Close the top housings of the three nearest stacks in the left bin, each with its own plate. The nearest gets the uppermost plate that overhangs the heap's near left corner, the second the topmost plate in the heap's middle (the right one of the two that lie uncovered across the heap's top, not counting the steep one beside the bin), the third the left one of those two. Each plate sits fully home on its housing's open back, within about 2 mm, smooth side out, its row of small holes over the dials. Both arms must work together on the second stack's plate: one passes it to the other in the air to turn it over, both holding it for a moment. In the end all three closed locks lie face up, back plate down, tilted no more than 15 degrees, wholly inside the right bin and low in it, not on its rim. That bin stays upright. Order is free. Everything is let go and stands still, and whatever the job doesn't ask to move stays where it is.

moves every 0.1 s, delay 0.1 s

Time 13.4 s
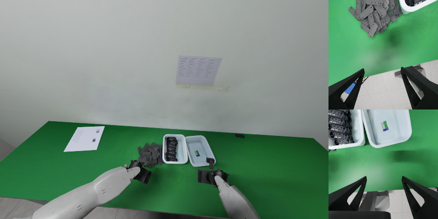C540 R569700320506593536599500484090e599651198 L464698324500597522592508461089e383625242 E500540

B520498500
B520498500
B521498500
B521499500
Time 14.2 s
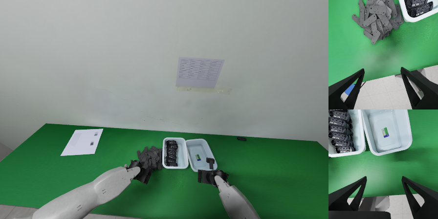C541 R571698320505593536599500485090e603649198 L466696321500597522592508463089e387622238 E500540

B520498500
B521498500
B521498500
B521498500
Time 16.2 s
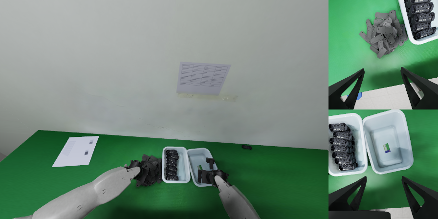C541 R569700316505593536599500485090e600652194 L464698318500597522592508462089e383625235 E500540

B506499500
hold
hold
hold
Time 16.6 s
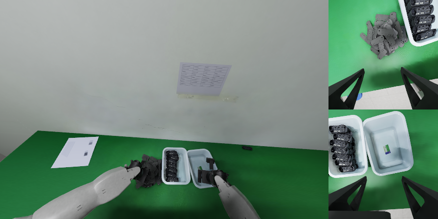C540 R574701316505593536599500486090e607652194 L469699317500597522593508463089e390625234 E500540

hold
L497503500500503499494
L495508499500505498494
L486518498501510497488e481474509
L481525498501514496488e477466512
L474527503503517496488e476464513
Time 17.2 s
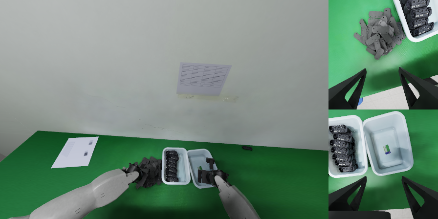C540 R574701316505593536599500486090e607652194 L470706313508598520588502453076e387621234 E500540

L468525510505517496488
L477514510504510498488
L481516505502510497488
L486522501502515494491
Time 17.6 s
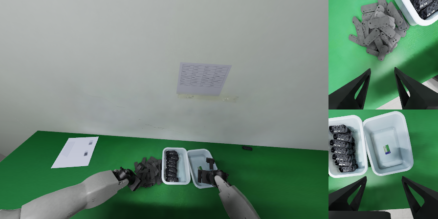C540 R574701316505593536599500486090e607652194 L461716313518596521577499437056e380612237 E500540

L487518501502511497494
L482518503502510498500
L485520503502514495500e499494508
L485518503502511497500
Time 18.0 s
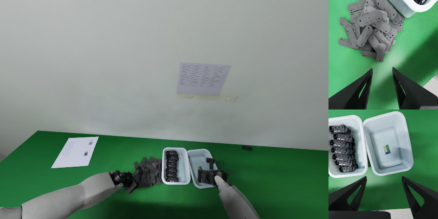C540 R574701316505593536599500486090e607652194 L457726311531593518561495421048e379610238 E500540

L488516504501507498500
L497513506502508496500
L495516505502508498500
L499510501501505499500
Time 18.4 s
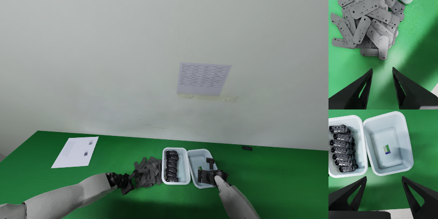C540 R574701316505593536599500486090e607652194 L452732311535593516554494416048e380610240 E500540

L504507502
L506507504501502499500
L506508504
L506507503
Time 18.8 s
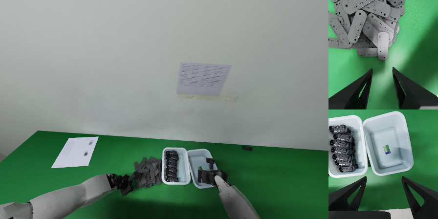C540 R574701316505593536599500486090e607652194 L452737311536592515551494414048e381612241 E500540

L505506502500501499500
L503503501
L504503501
L505504501
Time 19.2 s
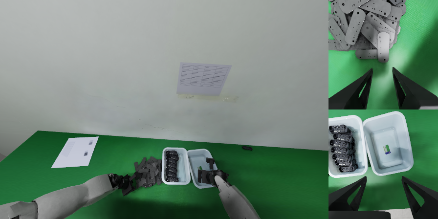C540 R574701316505593536599500486090e607652194 L452739312537592515550494414048e383614242 E500540

L505505502
L505502501
L504499501
L502498501
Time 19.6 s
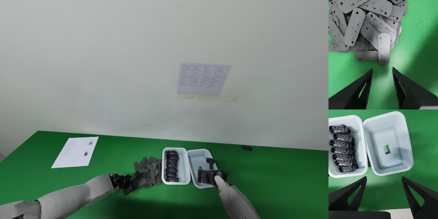C540 R574701316505593536599500486090e607652194 L453740313537592515550494414048e384615243 E500540

L502498501
L502499500
L502499500
L502498500
L501498501
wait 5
L503500500
L506502501501501499500
L508504502
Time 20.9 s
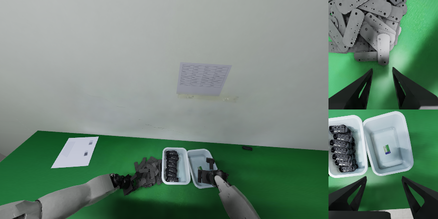C540 R574701316505593536599500486090e607652194 L454741313537592515550494413048e385616243 E500540

L507505502
L506504501
L505504501501500499500
L504504501
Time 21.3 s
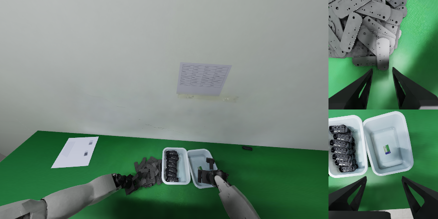C540 R574701316505593536599500486090e607652194 L457743314538591516549494413048e387617244 E500540

L503506500
L502504499
L501501499
hold
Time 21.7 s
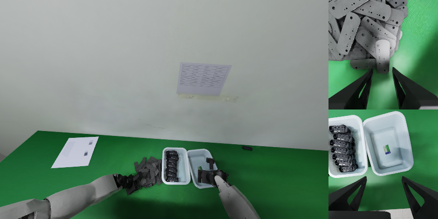C540 R574701316505593536599500486090e607652194 L458744314539591516549494413048e388619245 E500540

L499499499
hold
L499499499
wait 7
L500499500
L499499500
L499501499499500501500
L499502499
L500503500
L502502501
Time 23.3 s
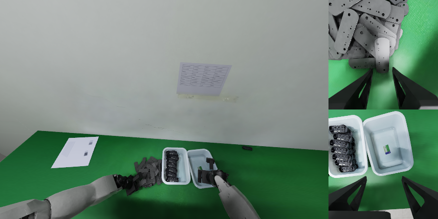C540 R574701316505593536599500486090e607652194 L457745314538591516549495413048e388619245 E500540

L503502501
L503501501
hold
hold
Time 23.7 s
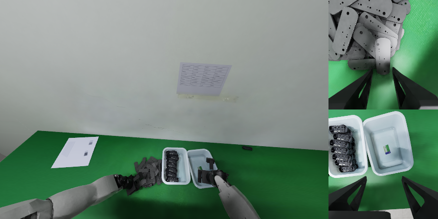C540 R574701316505593536599500486090e607652194 L458747314538591516549495413048e389620245 E500540

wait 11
L500498500499500501494
L500498500499500501494
L501498500500500500488
L501498500500500500488
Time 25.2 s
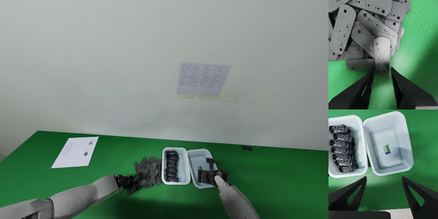C540 R574701316505593536599500486090e607652194 L458747314537592515549494413040e389620245 E500540

L500498501500500500488
L500498501500500500488
L501498500500500500488
L500498500500500500494
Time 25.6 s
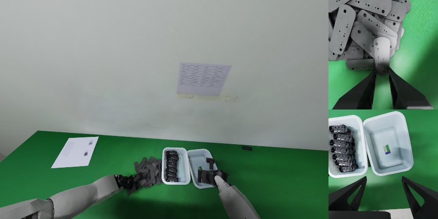C540 R574701316505593536599500486090e607652194 L458747314537592515549494413029e390620245 E500540

L500498500500500500494
L500498500500500500494
L500498500500500500504
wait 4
R498497500501498501494 L499496500
R496496499503496503494 L499494500
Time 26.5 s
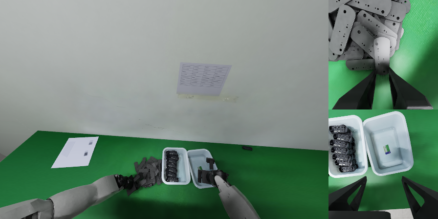C540 R574701316505593536599500486088e608652194 L458747314537592515549494413029e389620245 E500540

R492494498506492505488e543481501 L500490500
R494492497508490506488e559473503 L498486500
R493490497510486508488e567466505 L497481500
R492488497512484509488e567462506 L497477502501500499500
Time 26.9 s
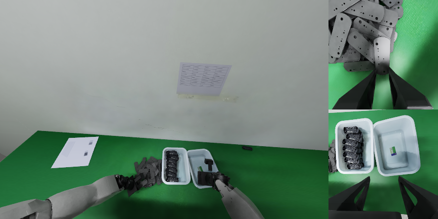C540 R569699315494590543600509496071e618647194 L460744312538591514548493412029e388619245 E500540

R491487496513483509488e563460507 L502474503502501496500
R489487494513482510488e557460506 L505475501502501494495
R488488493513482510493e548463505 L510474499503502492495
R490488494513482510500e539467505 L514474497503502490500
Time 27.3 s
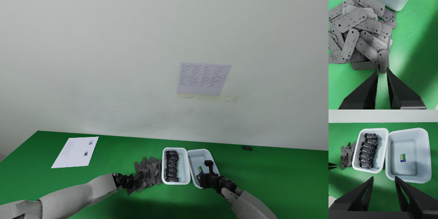C540 R563695315472580553596522517053e635637196 L462735312543589515546493411018e385615243 E500540

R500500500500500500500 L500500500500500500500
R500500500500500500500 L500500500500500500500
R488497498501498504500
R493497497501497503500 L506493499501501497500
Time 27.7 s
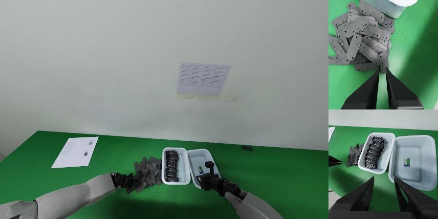C540 R560694314463575555593526527051e642633196 L464732313547587517545493411016e383614243 E500540

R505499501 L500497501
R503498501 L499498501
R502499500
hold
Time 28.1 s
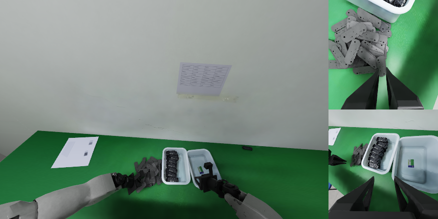C540 R559694313461574555592527529051e642632196 L465731313549586517544492411016e383614242 E500540

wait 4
L498501497501498501530
L496502495503496503530
L492505487507493506519
L489507481510490507500
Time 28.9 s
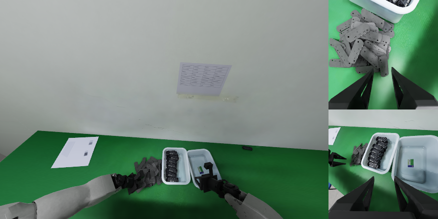C540 R560694313461574555592527529051e642632196 L465731314546586523548498412044e383614241 E500540

L488510476509490507500
L489511476507491506500
L493507483506493505500
L497506491504495503500
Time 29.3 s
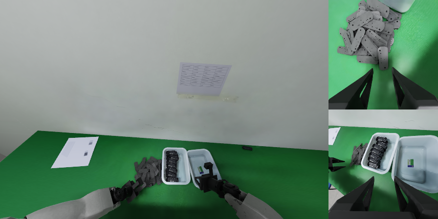C540 R560694313461574555592527529051e642632196 L460735307533585540559515420046e381615234 E500540

L499506495502497502500
L500506499502497502500
L501505500502498501500
L504506499
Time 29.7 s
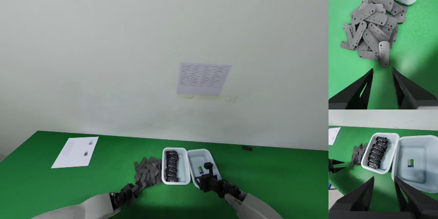C540 R560694313461574555592527529051e642632196 L458738306528585545562521424046e382616232 E500540

L504506500
L503504502
L503501501
L503499500
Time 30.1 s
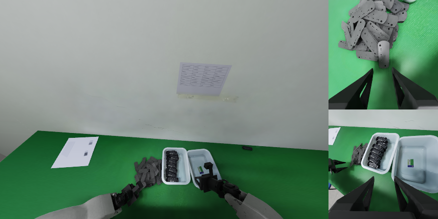C540 R560694313461574555592527529051e642632196 L459740306528584546562521425046e383618232 E500540

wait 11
L502501501500499501500
L502502502
L505505503500499502500
L504507503
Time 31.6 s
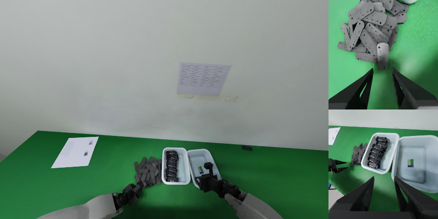C540 R560694313461574555592527529051e642632196 L460741307527584546563521425046e384619232 E500540

L504507503
L503505503500500501500
L502505503
L501506503
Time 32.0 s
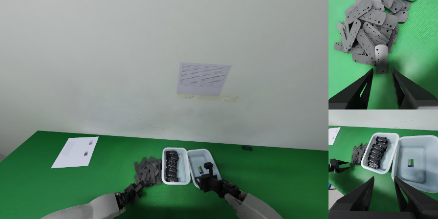C540 R560694313461574555592527529051e642632196 L462743308526585546563522425046e386622233 E500540

L500504501
L500502501
L500502501
hold
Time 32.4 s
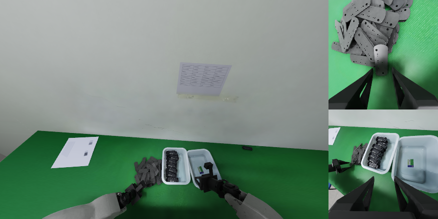C540 R560694313461574555592527529051e642632196 L462745309525585546563522426046e388623234 E500540

hold
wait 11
L500498501500499501500
L500499502
L501499502
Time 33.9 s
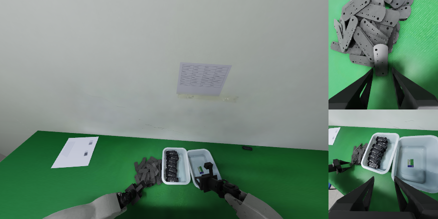C540 R560694313461574555592527529051e642632196 L462746309525585546563522425046e388623234 E500540

L503500503
L502501503
L501501503501499501500
L501500503
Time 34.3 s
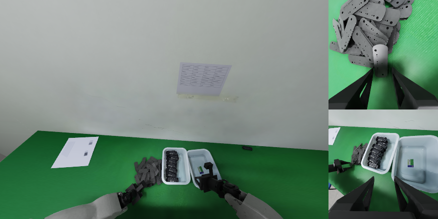C540 R560694313461574555592527529051e642632196 L462747309524585546563523426046e389624234 E500540

L501500502
hold
hold
hold
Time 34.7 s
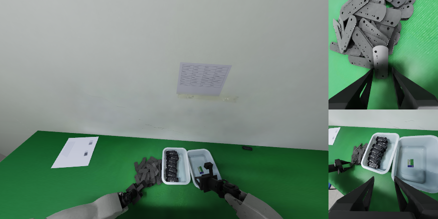C540 R560694313461574555592527529051e642632196 L462747310523585547563523426046e390625235 E500540

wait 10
L501499500500500500494
L501499500500500500494
L501499500500500500488
L500499500500501500488
L499499499500501500488
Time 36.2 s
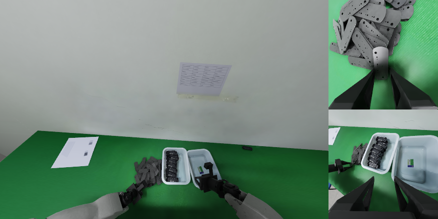C540 R560694313461574555592527529051e642632196 L463747310523585547563524426033e390625235 E500540

L499498500500500500488
L498498501500500500494
L500498500500500500494
L500498500500500500494
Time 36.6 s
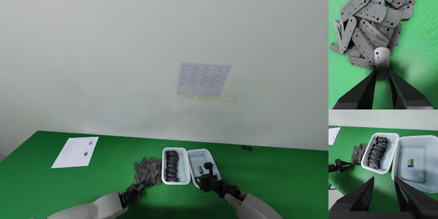C540 R560694313461574555592527529051e643632196 L463747310523585547563524426030e390625235 E500540

L500498500500500500504
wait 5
R498497499502498501500 L500495500
R496496499503496502500 L500491500
R493493498506492505500 L501483500
R491491497508490507500 L498477500
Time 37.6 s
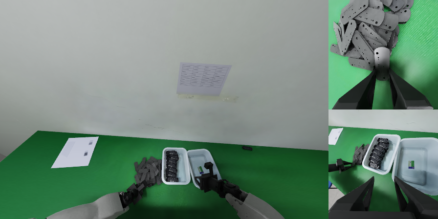C540 R559693313457571555590528533051e644630197 L464746309524585547563523426030e389624235 E500540

R490490496510488508500 L501471500501502497500
R490489496510487508500 L505467501501503494500
R489489495510487508500 L512466499502506489500
R489488497511487508500 L517465499504508486500
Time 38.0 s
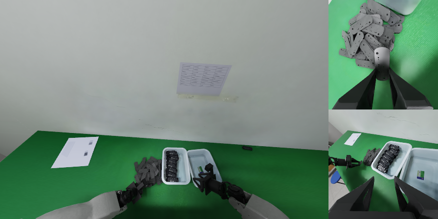C540 R554689311439558555579533552051e649626198 L467736309531583546561520424030e385619234 E500540

R494493499507492505500 L510479499503505491500
R493494498506492505500 L511480498502505492500e494493493
R489490497508489508500 L518475496502507488500
R492492498506492506500 L515478498503505490500
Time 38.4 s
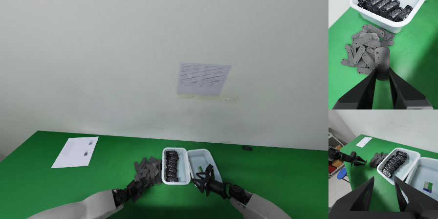C540 R550685310427545551567533567051e651624200 L473725310547575546557514419030e381615233 E500540

R494493500507493505500 L512483492502506490500
R489490497509489507500 L517479491502508487500
R486488496511486509500 L521471494503509484500
R487487498511487509500 L521471495503509485500
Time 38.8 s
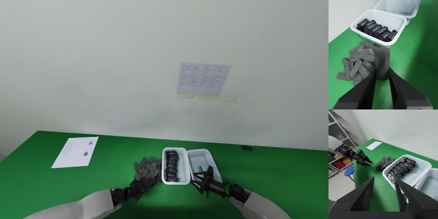C540 R546682308416532543552531579051e651625202 L481717308564563543551507414030e380614232 E500540

R487487499511487510500 L522470496504509485500
R485487498511487510500e486513508 L523470496504509484500
R485488498511487510500 L524469496504509484500
R484487497510487510500 L524469498503508484500
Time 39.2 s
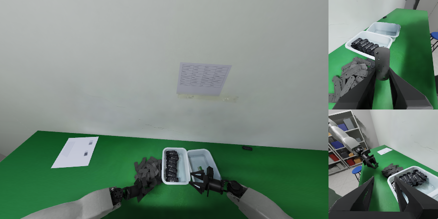C540 R541678306405515529532524592051e648628206 L490706305581546536540501408030e379613232 E500540

R485486499511487510500 L524469498503509484500e507508499
R485486499511487510500 L526468497504509483500e509511500
R484487499511487510500 L526469497504508483500
R484487498511487510500 L527475488502510484500
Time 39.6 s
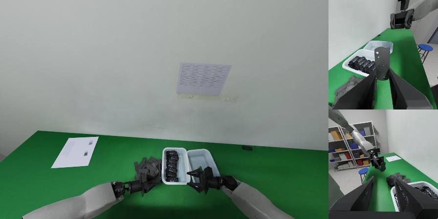C540 R537674304401499511511513599051e642633211 L498692306593524527528500404030e381616233 E500540

R483487499509490508500 L525474492502509485500
R484489500507493506500 L522474497503507486500
R486492499505495505500 L517478499502505489500
R487495499503496503500 L513482501502504491500
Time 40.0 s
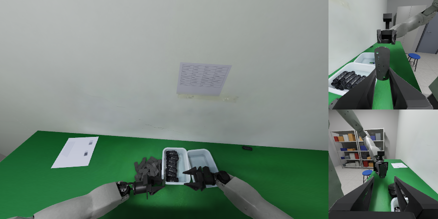C540 R531670303401490497496502600051e637638217 L507683301599504516516497401030e385620234 E500540

R487496499 L511485500502504493500
R488495499 L510488500502503494500e508508498
R490495499 L508489501501502495500e508508496
R492496498501499501500 L507490500500501495500
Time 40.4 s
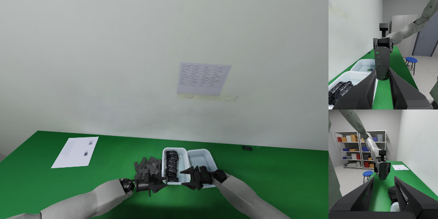C540 R528669303401488494494500600051e634639219 L511677303599495511511499401030e388622236 E500540

R493496499 L505498492499502497500
R493496499 L505498494500502497500
R492497499 L505494498500501497500
R491497498e493504498 L506492500501501496500
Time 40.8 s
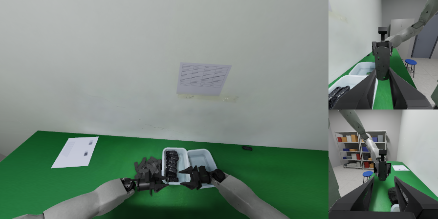C540 R526669303401487494494499600051e633640219 L513676302599491509508499400030e389624235 E500540

R492497498 L505493499501501497500e506506495
R494497497 L503496500e505505494
R497498498 L502500498
R498498498 L501503494
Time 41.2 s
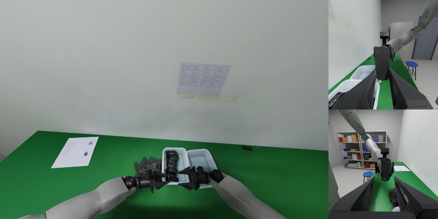C540 R524669303401487493493499600051e631641219 L514673303599487508508501400030e391626235 E500540

R499498498 L501502496
R499498499 L501500498
hold
hold
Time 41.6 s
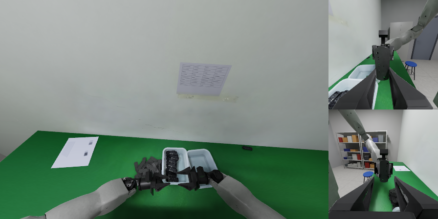C540 R523669302401487493493499600051e631641219 L514674302599487508508499400030e391626235 E500540

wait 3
R497497500
R495497499
R489495500499501499500
R485494500
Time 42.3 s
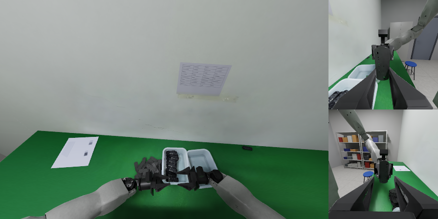C540 R522668303401487493493500600051e631642219 L514674302599487508508499400030e391626234 E500540

R483493499500500499500
R484494499
R487495499
R490495501
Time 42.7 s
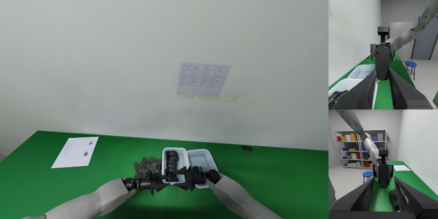C540 R517667302401489494494500600051e629643219 L514674302599487508508499400030e391626234 E500540

R492496501
R492497501
R494497501
R494497501
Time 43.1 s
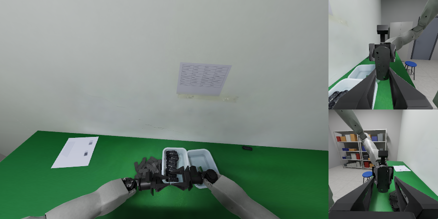C540 R514667302401489494494500600051e628644219 L514674302599487508508499400030e391626234 E500540

R493497501
R494497500
R495497500
R498497501
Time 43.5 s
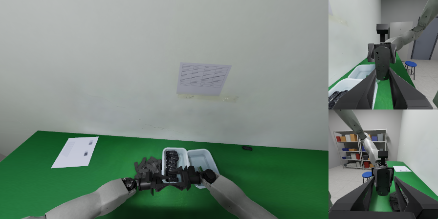C540 R512666302401489494494500600051e626644220 L514674302599487508508499400030e391626234 E500540

R499498501
R500498501
R500498501
R500498501
R500498501
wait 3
R500499500500500499494
R500499500500500499494
R500498500500500500488
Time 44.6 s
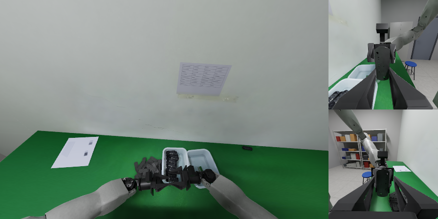C540 R512666302401489494494500600046e626644220 L514674302599487508508499400030e391626234 E500540

R500498500500500500488
R500499499500500500488
R500499500500501500488
R500498501500501500488
